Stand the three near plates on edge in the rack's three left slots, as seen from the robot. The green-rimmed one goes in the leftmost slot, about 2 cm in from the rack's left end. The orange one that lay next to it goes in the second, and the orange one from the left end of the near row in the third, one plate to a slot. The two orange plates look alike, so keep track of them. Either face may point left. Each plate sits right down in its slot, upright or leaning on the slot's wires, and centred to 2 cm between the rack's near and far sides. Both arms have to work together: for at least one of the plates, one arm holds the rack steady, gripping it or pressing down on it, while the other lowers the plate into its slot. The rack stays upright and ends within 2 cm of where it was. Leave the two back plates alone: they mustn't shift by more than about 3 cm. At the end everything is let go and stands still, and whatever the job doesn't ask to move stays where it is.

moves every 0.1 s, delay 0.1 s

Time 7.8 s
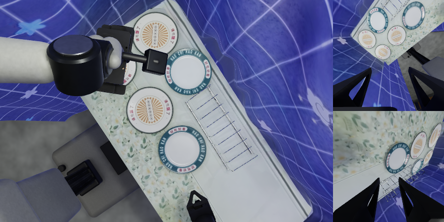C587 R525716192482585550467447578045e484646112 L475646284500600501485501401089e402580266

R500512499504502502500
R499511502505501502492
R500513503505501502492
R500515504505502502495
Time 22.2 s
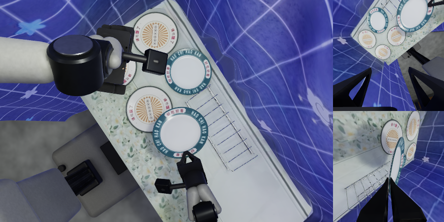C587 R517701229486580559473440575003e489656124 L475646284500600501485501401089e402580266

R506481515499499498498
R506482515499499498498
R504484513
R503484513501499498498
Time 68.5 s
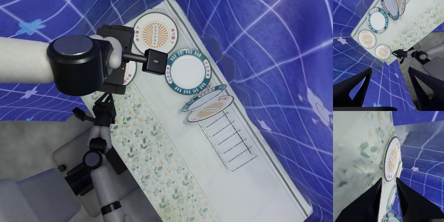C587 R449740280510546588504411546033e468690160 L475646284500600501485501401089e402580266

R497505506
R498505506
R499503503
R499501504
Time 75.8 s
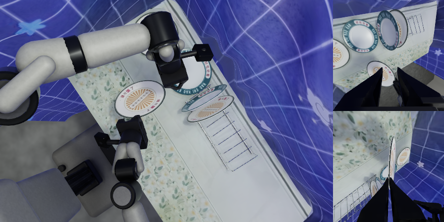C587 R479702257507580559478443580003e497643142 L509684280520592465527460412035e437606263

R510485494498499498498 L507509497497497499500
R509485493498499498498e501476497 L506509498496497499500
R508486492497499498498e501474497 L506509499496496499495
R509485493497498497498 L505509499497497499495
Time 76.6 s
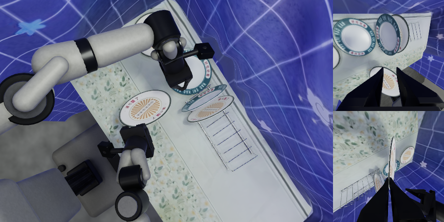C587 R484693250509586551473453584003e497629138 L513690279526588459535452419030e441612263

R508485493497499498498e496473498 L505508498497496499500
R510484494498498497498 L505508498496496499500
R510487492497499497498 L506508498496496499500
R511487492497499498498 L504509498497497499500
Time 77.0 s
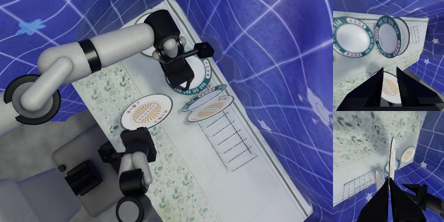C587 R486689247509588547470457585003e496622137 L515693279530585457538448424030e442616263

R511485493497499498498 L504510498497497499500
R510486493497499497498e494478498 L504509499496496499500
R510486493497499497498e493477499 L504509499496496499500
R510485493497499497498 L503509498497497499500
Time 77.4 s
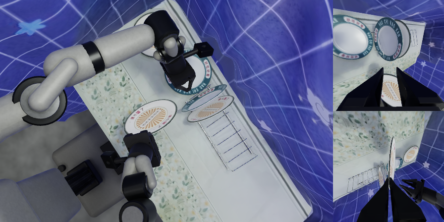C587 R489685244510590542467463587003e494616135 L517696279533583454541444428030e444619262

R510485494497499498498 L503509498497497499500
R511486493497499498498 L504508499496496499500
R512486494497499497498 L504508500496496499500
R513487493497499497498e493484499 L502510500497497500500
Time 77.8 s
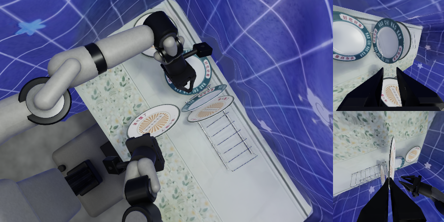C587 R492680241511592538464468588003e492611135 L519699278537580452544440433030e445621262

R513487494497499497498e493483500 L501511500497497500500e497508509
R513486494496499497498 L500511501497496500500e496508510
R510488494496498498498 L500511501497496500500
R511487494496498498498 L502509501497496499500
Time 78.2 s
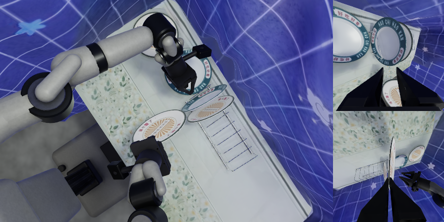C587 R496677238513594532461475589003e490606134 L519702277539577450546436438030e445624264

R512486495497499497498 L502509501497496499500
R511487495497499497498 L501509502497496500500
R513490496497499498498 L500510502497496500500
R516491497496499497498 L498512504497496500500
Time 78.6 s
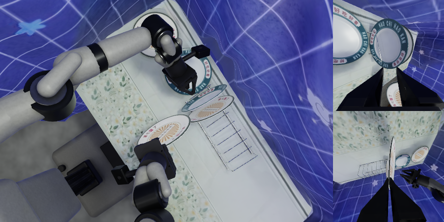C587 R499673235515595527458481589003e490604135 L521705277543574448548432444030e445627265

R516492497496498497498 L500512502497496499500
R513491499496497498498 L500512502497496499500
R514491499496498498498 L500511501496495499500
R514492499496498497498 L501510501496495499500
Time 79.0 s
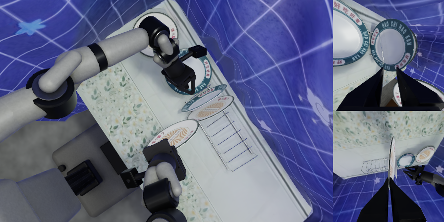C587 R505671233517596520456489589003e490603136 L521709277547571447550430450030e444630266

R511493499496498497498 L501508501497495499500e495509506
R511495501497499498498 L501507500497496499500e495508506
R511497503498499499498 L499507502497497500500
R510499504499499499498 L499507503498497500500
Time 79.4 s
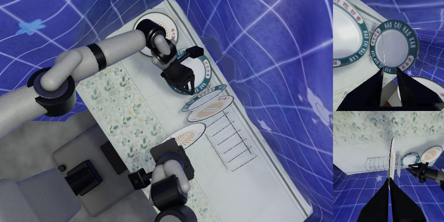C587 R510670232520597515454496589003e491603139 L522711277551567447552426457030e443633268

R508500504499498499498 L497508501
R507500503498498498498 L499506500498498500500
R508500502 L501504500497497499500
R507500502499499499498 L500505500498498499500
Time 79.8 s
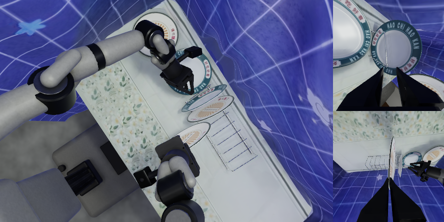C587 R513671233521597512452499588003e492604141 L521714277552567446553426459030e442634269

R508499502 L499505501
R507499502499500499498 L500503501499498499500
R506499502499499498498 L500503502498497499500
R506499502 L501502503499497499500
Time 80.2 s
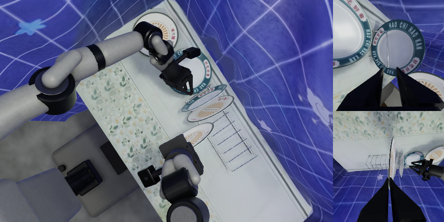C587 R516672233522597510452501588003e493605143 L520716277553566447554425461030e442635269

R506499502499499499498 L503501500498498499500
R507499502 L501502499
R506499503 L499504499499500500500
R506499503499500499498 L497505501
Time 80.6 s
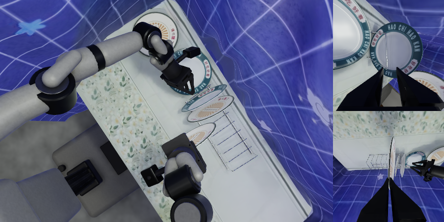C587 R517672233522597509451503587003e494605144 L522715277556563446553423465030e442636269

R506499502 L498505501499498500500
R505499502499499499498 L499504501
R506498502 L501502502
R506498502 L502501500
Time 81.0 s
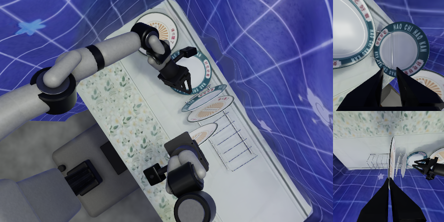C587 R519673234523597507450505587003e494606145 L520718278556563447555423467030e442637269

R503498502
R501498501
R501498501
R502498501
R502498501
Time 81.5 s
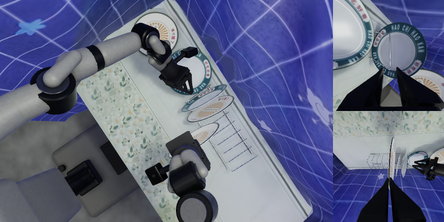C587 R520673234523597507450506587003e495606146 L521717278557563447554423467030e442637269

R501498501
hold
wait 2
L504503497
L507506494
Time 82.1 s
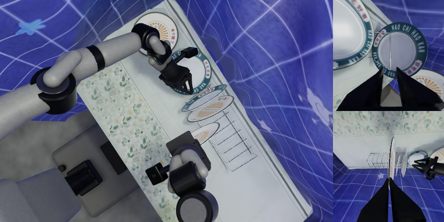C587 R520673234523597507450506587003e495606146 L522718277557563447554423466030e441638269

L507510491
L505512493499499501500
L506511492
L507511491
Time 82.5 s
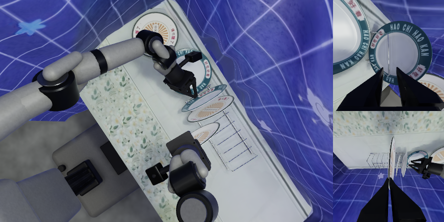C587 R520673234523597507450506587003e495606146 L525720275557562447554423467030e440643271

L507512490
L504508490499501500469
L499505493499501501469
L498501497500501501483
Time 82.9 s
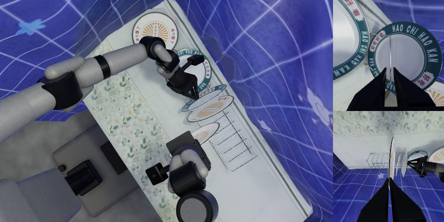C587 R520673234523597507450506587003e495606146 L528724273558562448554422468009e440649271

L498501498
hold
hold
R503503504499500499498
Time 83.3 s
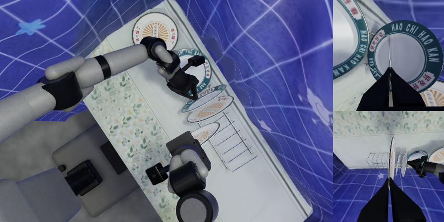C587 R520673234523597507450506587003e495606146 L528724272557563448554423466002e440648271

R506507507
R506510509
R505512509
R506511510499499499498
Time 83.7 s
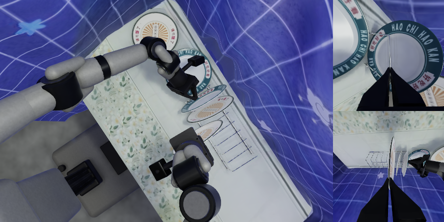C587 R523675236525597506450507587003e496608149 L527724272557563448554423467002e440648271

R506511510
R505510510
R503507506
R503508506
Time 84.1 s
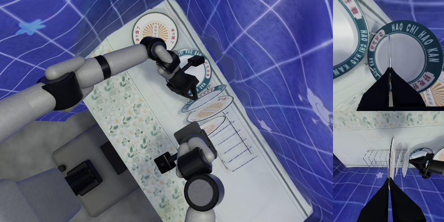C587 R526679240526596505450509586003e498611153 L527724272557563448554423467002e440648271

R505509508499500500498
R505511510
R504512509499500499498
R505512509
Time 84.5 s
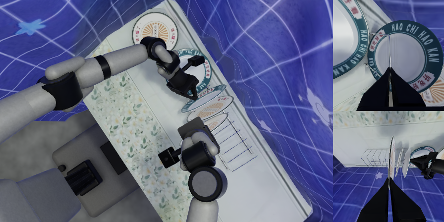C587 R528682242526596505450510586003e499614157 L527724272557563448554423467002e440648271

R505512509
R505511509499500500498
R504511509
R504511509499499500498
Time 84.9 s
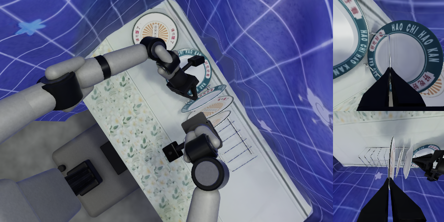C587 R531686245528596503451512586003e500617161 L527724272557563448554423467002e440648271

R505512508
R504513509500500500498
R504512509500500499498
R504512509
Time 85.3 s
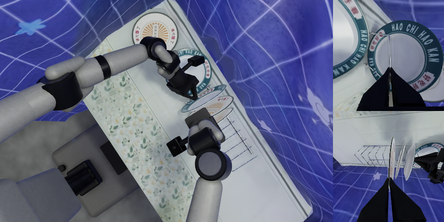C587 R534691248529596502451513586003e500621165 L527724272557563448554423467002e440648271

R504511509
R503512508499500500498
R502512507
R502511507
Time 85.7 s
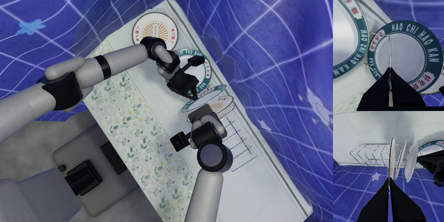C587 R536695250530595501451515586003e500624169 L527724272557563448554423467002e440648271

R502509505e501511506
R502509504e501511505
R501509504
R501509504
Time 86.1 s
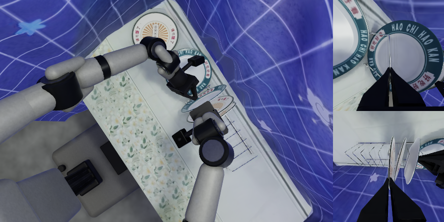C587 R538698252530595501451514586003e500627172 L527724272557563448554423467002e440648271

R501506504499499500498
R500505504
R500505504
R500505503
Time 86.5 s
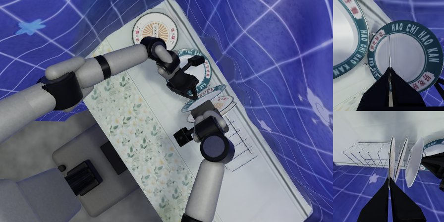C587 R539701253530595500451516585003e500629174 L527724272557563448554423467002e440648271

R499506502
R499506503
R499505503
R500505503501500500498
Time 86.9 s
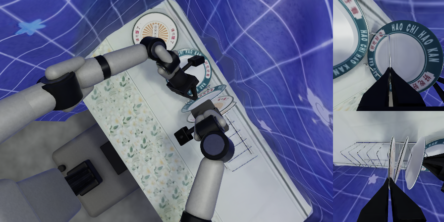C587 R540703253530595500451516585003e500630175 L527724272557563448554423467002e440648271

R500505503
R500506502
R500505503
R499506503
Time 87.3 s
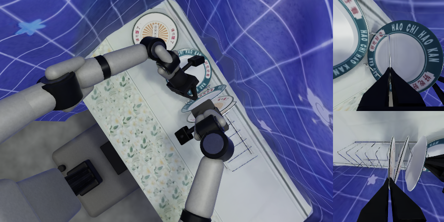C587 R540704254531595500450516585003e500631175 L527724272557563448554423467002e440648271

R499506502500500500498
R498506501
R498505500
R498505499
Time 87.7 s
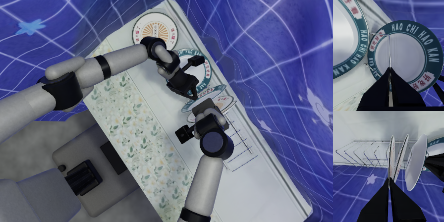C587 R540704255531595501450516585003e500631176 L527724272557563448554423467002e440648271

R498506499
R498506499
R498505499
R499504499
R499504499
R498504500
R498504499
R498504499
R498504499
R499504499
R498504499
R498504500
R498504499499500501516
R498504499499500501516
R499503499500500500513
R500498501
R501496501
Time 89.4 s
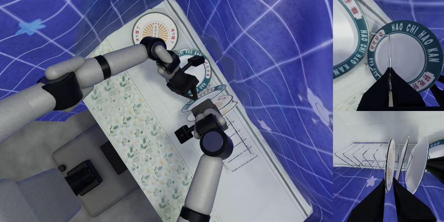C587 R540707255530595500451516585018e500632176 L527724272557563448554423467002e440648271

R501498500
hold
R499494500
R497488500
R496483501
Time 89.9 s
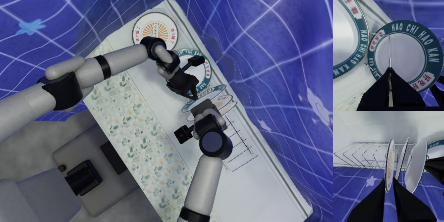C587 R539706255530595500450515585018e500632176 L527724272557563448554423467002e440648271

R498486500
R498487500500500500506 L500500500500500500522
R497488498499501500506 L500500500500500500522
R496484499 L500500500500500500517
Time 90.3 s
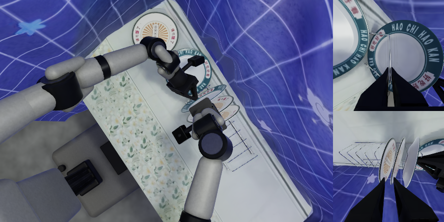C587 R538701255530595501450515585022e500629175 L527724272557563448555423467013e440648271

R497487500
R498489500 L497496504
R498490499 L493492507
R498489499 L493488511
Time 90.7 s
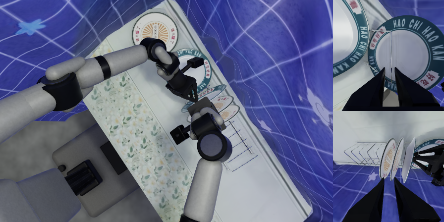C587 R536696255530595500450515585023e500627174 L526725271555563446555423467022e440647270

R498487500 L495484516e509476493
R498490499 L497486512e510481492
R498490499500500500507 L496488508500500499507
R497489499500500500507 L498487502499501498507
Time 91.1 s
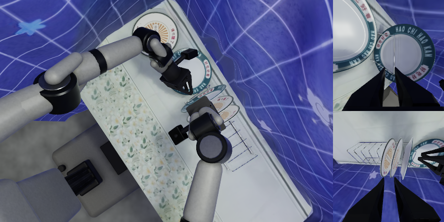C587 R535692255530595500450515585025e500625173 L522721277557564448556424467024e443639269

R498488500 L495488506
R497488500 L495487509
R498490500 L497487505
R499494499 L500492501
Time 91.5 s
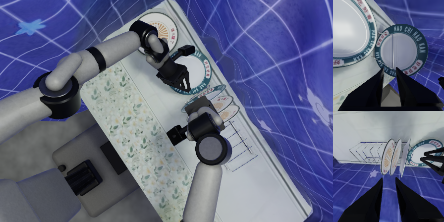C587 R534689255530595501450515585029e500623172 L519717280557563447555423468028e444635266

R500497499 L503496498
L502499499
L502499498
L502498498
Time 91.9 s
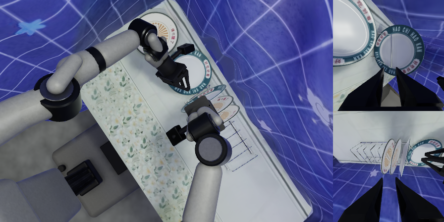C587 R534688255530595501450515585029e500622172 L519716280557563447555423468028e445634265

L502499499
L502499499
hold
hold
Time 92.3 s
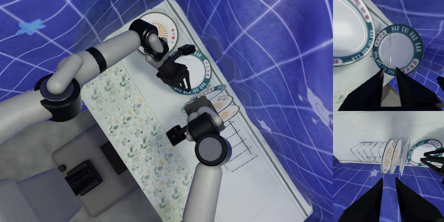C587 R534687255530595500450515585029e500622172 L519716279557562447554423468028e445634265

hold
hold
hold
hold
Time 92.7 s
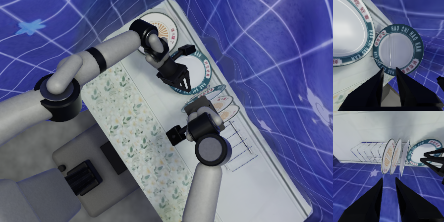C587 R534687255530595500450515585029e500622172 L519716279557562447554423468028e445634265

hold
hold
hold
hold
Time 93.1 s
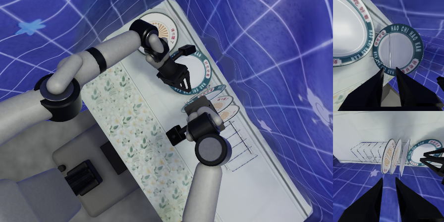C587 R534687255530595500450515585029e500622172 L519716279557562447554423468028e445634265

hold
hold
hold
hold
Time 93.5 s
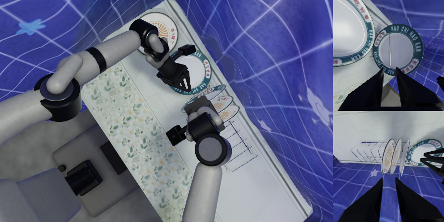C587 R534687255530595500450515585029e500622172 L519716279557562447554423468028e445634265

done
